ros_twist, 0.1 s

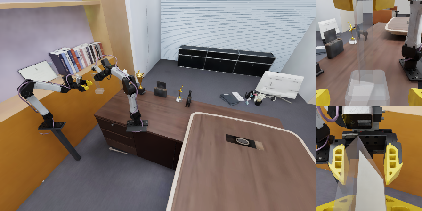R 235 -29 358, 4 90 -43, 100 -4 0, 20. L 232 41 288, -4 -100 0, -100 4 0, 67. Camera -829 -583 908, 77 -1 -64, -2 -100 -1

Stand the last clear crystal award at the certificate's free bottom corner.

right_twist: {linear: {x: 0.000, y: 0.000, z: 0.000}, angular: {x: 0.00, y: 0.00, z: 0.00}}
right_gripper: {position: 0.013}
left_twist: {linear: {x: 0.004, y: -0.098, z: 0.008}, angular: {x: 0.02, y: 0.00, z: 0.04}}
left_gripper: {position: 0.068}
